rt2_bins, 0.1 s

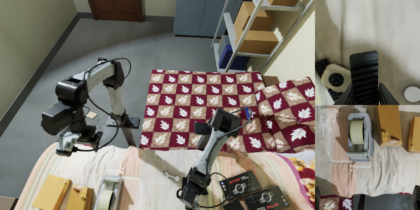R 277 -323 416, 47 1 -88, 1 -100 -1, 98. L 350 151 96, 14 11 -99, -6 -99 -11, 25. Camera 448 -17 1025, -55 -5 -84, -9 100 0

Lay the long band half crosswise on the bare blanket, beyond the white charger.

0 128 128 128 128 128 128 0 131 126 127 123 129 158 226
